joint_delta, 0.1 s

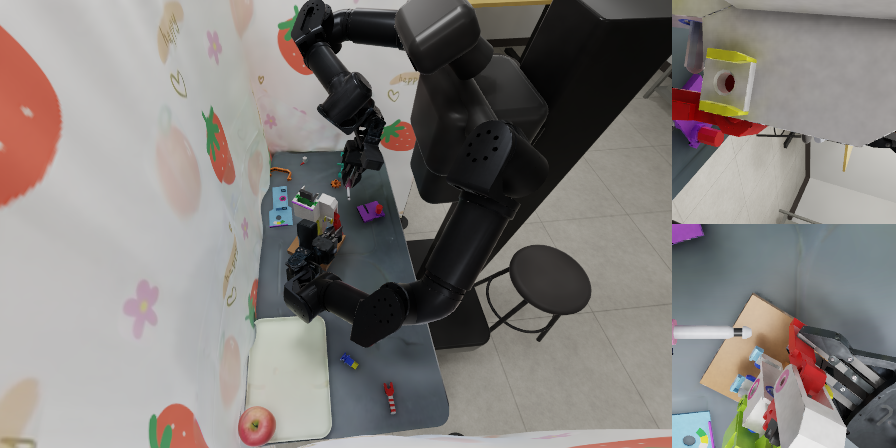R joints -81 -35 102 -141 -116 67 -65, 220 -68 234, 30 19 -94, 95 -4 30, 15. L joints -37 38 -79 -73 38 -19 -78, 267 47 135, -60 -76 -26, -80 57 18, 10. Camera 323 575 956, -5 -56 -83, -100 10 0

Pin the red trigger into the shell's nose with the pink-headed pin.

R500500500500500500500485 L500487503519504494498490
